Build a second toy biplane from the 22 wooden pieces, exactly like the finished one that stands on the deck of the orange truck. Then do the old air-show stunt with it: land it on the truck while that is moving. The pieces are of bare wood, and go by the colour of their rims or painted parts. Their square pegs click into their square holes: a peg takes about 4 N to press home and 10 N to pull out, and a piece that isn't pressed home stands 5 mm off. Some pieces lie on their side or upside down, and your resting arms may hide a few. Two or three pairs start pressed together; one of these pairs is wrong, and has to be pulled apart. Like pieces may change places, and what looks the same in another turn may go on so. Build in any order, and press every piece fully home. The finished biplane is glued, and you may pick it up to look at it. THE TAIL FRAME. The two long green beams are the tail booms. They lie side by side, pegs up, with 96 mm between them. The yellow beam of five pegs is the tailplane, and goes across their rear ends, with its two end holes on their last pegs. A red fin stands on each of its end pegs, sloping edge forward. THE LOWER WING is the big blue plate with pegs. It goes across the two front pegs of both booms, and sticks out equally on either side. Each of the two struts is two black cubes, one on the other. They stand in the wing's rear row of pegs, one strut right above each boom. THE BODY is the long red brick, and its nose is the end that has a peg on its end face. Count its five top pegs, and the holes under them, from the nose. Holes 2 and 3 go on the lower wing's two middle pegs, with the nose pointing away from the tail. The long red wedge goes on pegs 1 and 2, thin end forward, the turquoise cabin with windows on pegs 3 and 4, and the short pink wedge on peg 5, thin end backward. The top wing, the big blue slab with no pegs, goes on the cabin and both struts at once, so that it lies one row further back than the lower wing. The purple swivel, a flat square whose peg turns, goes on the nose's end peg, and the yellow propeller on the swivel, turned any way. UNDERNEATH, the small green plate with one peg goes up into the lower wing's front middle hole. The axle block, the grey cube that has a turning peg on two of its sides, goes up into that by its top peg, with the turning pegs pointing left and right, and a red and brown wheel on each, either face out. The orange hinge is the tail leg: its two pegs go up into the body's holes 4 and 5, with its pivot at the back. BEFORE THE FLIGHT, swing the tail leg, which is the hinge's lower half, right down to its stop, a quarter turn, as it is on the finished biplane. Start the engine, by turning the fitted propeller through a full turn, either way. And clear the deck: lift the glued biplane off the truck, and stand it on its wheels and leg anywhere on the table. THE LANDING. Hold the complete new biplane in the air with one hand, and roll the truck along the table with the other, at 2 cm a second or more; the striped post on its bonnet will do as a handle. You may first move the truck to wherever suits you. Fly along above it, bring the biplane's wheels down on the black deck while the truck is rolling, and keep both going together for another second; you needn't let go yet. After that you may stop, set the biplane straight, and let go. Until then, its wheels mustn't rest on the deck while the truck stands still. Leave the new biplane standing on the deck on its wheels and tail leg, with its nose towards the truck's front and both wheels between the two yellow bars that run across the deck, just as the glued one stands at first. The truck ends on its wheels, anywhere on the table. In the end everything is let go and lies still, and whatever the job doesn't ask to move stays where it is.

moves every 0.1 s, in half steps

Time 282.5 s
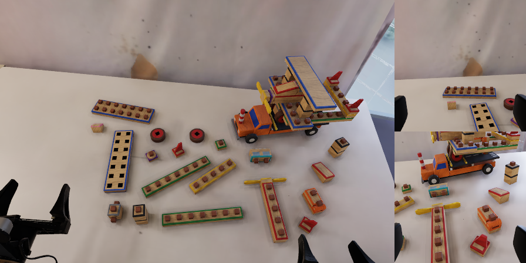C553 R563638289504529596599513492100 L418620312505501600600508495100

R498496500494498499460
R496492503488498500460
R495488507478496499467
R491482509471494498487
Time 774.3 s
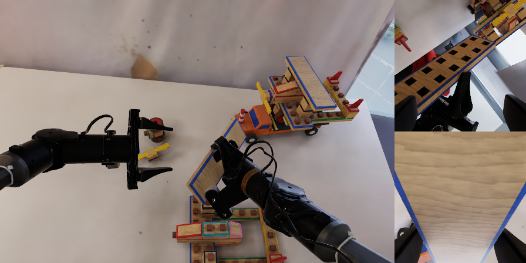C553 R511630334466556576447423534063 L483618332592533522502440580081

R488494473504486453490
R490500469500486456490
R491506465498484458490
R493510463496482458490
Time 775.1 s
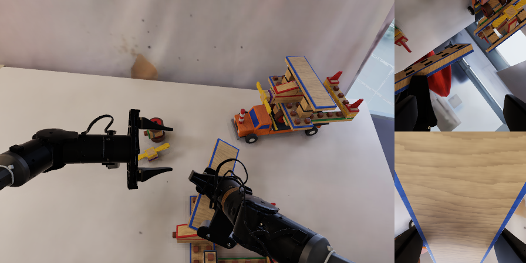C553 R509637320483574565411460523063 L483618332592533522502440580081

R499518452488476459490
R501520451488476459490
R503522449487476461490
R503522449487476463490
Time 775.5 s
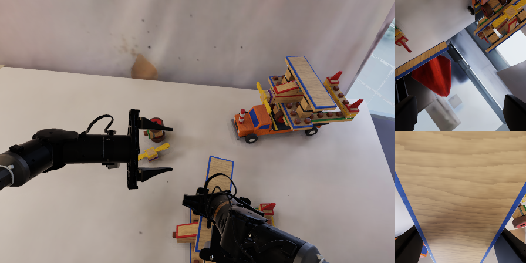C553 R509642311491582557403481512063 L483618332592533522502440580081

R504512467490482473490
R504512473493484477490
R505510477493486481490
R503512475493486481490
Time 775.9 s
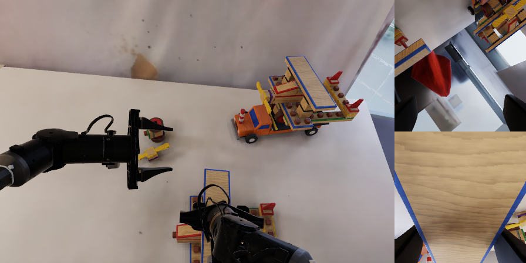C553 R509644306495585552400492504063 L483618332592533522502440580081

R504508485496492486490
R505510493499496490490
R504510499501498494490
R504514499501496494490
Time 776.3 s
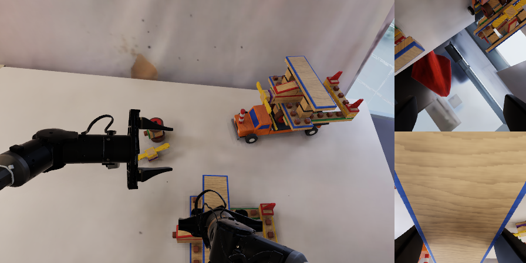C553 R509647303498587549400497501063 L483618332592533522502440580081

R504518499501496494490
R502516502501496496490
R501514504
R501508506
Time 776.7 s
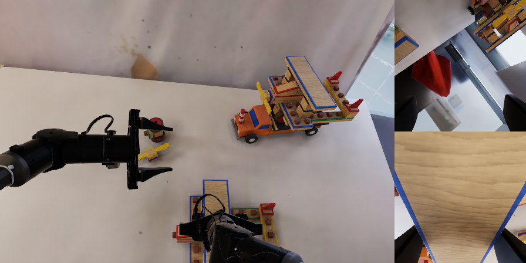C553 R509650302499588548400499499063 L483618332592533522502440580081

R501504508
R501500508
R501498508
R501498508
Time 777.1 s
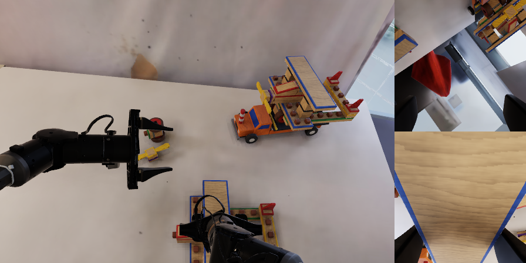C553 R509650302498588548400499499063 L483618332592533522502440580081

R501498508
R501498506
hold
hold
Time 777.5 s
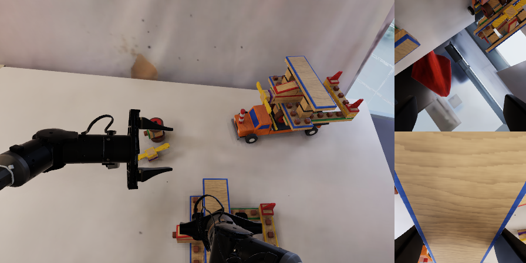C553 R509650303499587549400500499063 L483618332592533522502440580081

hold
hold
R499502496500500498490
R499504492
R499506494
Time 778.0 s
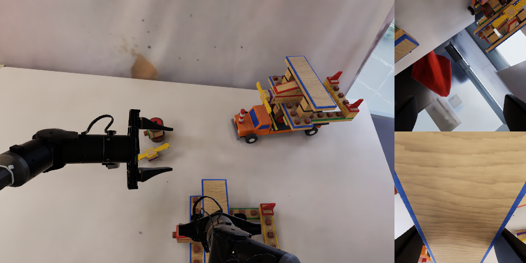C553 R509650303499587550400500498063 L483618332592533522502440580081

R499508496
R502508500
R502506500
R502506500
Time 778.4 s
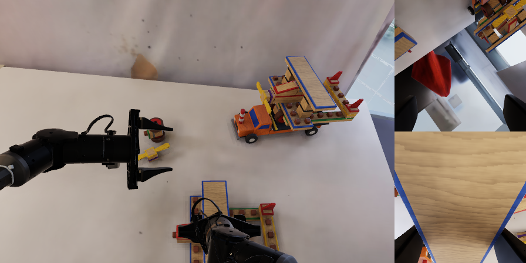C553 R509651302500587550400500499063 L483618332592533522502440580081

R500506500
R500506500
R500506500
R500504500
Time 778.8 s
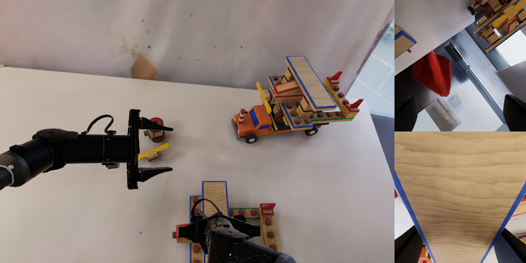C553 R509652303500587550400501498063 L483618332592533522502440580081

hold
hold
hold
hold
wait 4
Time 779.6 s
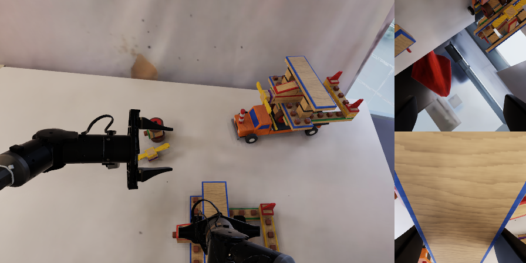C553 R509653302500587550400501498063 L483618332592533522502440580081

hold
R500502500
R500504500502502500490
R504518497500502498490
R509530493497502494490
R520544483490504489490
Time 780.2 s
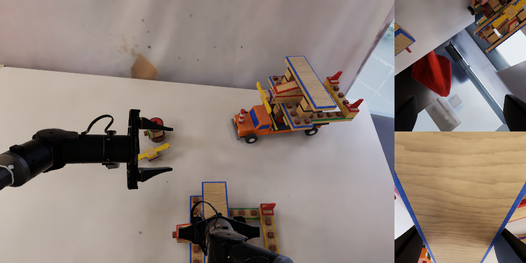C553 R509653303500586550400501498063 L483618332592533522502440580081

R529562474486506486490
R536572469481508480490
R542578464481510476490
R540568468487508482490
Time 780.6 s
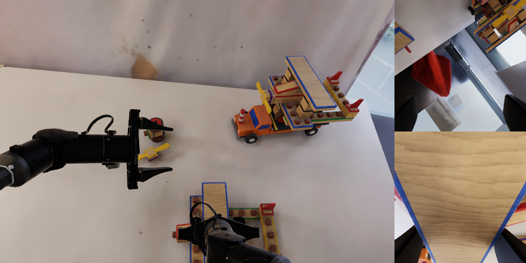C553 R509654303501586551400502498063 L483618332592533522502440580081

R538564471494508485490
R538560471492508489490
R540560470488508489490
R540562470474508487490
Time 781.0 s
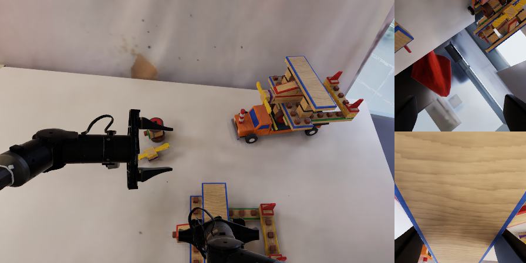C553 R509655303501584554400502499063 L483618332592533522502440580081

R538562469462508487490
R538560467464506485490
R536560467471504482490
R536558467483504480490
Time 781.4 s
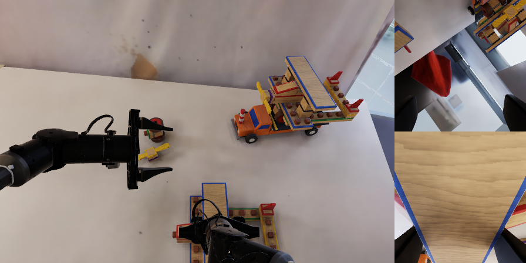C553 R509655302499588548400500499063 L483618332592533522502440580081

R534558469491504481490
R525538478496504486490
R516518488499502490490
R506500497501500496490
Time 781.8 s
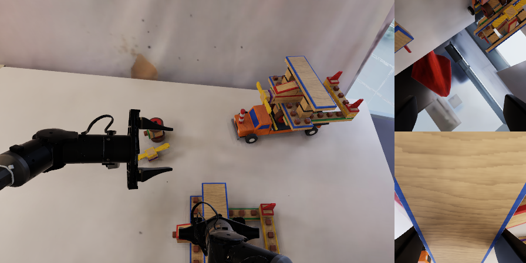C553 R509655303500587550400501499063 L483618332592533522502440580081

R496484503504500501490
R498492500
R498496500
R498496500
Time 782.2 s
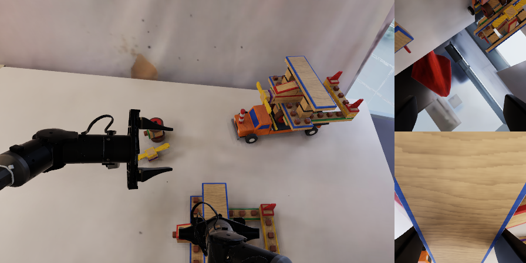C553 R509655302500587550400501499063 L483618332592533522502440580081

R498496500
R498496500
R498496500
R498496500
R498496500
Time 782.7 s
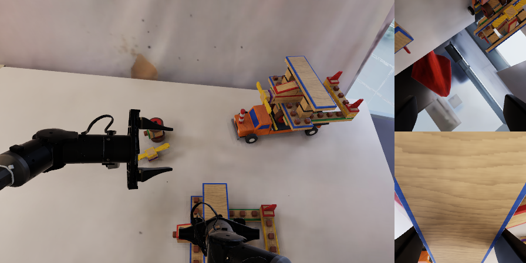C553 R509655302501587550400501500063 L483618332592533522502440580081

R498496502
hold
hold
hold
R500500500500498500514
